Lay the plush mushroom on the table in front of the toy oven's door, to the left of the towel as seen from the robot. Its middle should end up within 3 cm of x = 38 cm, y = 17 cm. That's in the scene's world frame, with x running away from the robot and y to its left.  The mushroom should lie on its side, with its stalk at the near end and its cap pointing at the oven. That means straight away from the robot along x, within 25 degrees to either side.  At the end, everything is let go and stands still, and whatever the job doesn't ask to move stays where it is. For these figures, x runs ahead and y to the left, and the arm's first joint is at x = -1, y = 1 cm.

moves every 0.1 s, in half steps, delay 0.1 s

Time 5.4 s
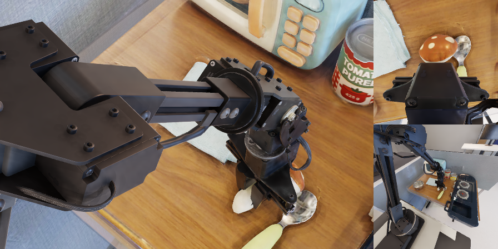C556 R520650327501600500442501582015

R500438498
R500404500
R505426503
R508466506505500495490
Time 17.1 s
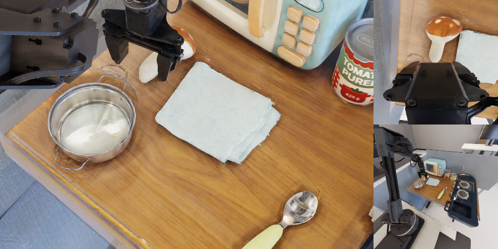C556 R488639366499600496410501545055

R492422494506498499500
R494468501506498499500
R495494503
R496500499
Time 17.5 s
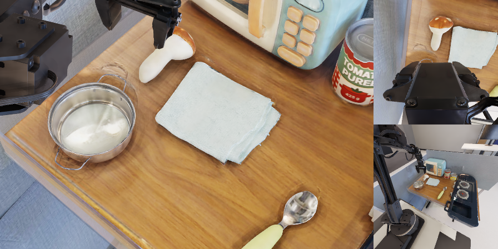C556 R488628365500600500410500544055

R494500500
R494502500
R494502500
R494502501
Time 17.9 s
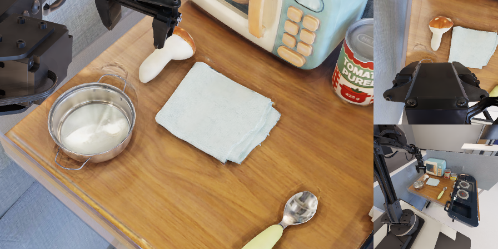C556 R488628365500600500410500544055

R496502501
R494504500
R494502500
R496502499
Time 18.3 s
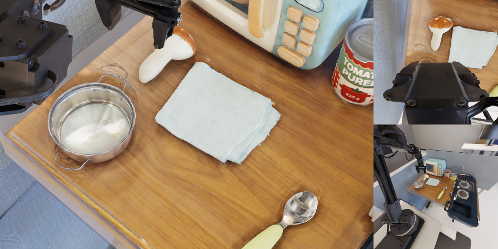C556 R488628365500600500410500544055

R494502501
R496502501
R494502500
R494502500
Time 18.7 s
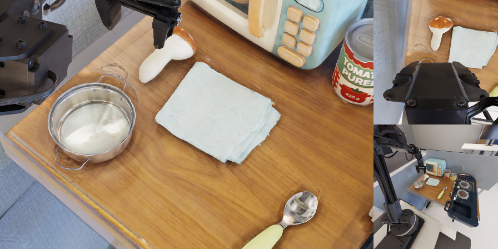C556 R488628365500600500410500544055

R494502501
R496502501
R496502499
R494500500
R494502500
R494504500
R496502501
R497502503
R494502500
R494500500
R494500500
R496502501
R494502501
R494504500
R494502500
R496502499
R496502501
R494502501
R494502500
done
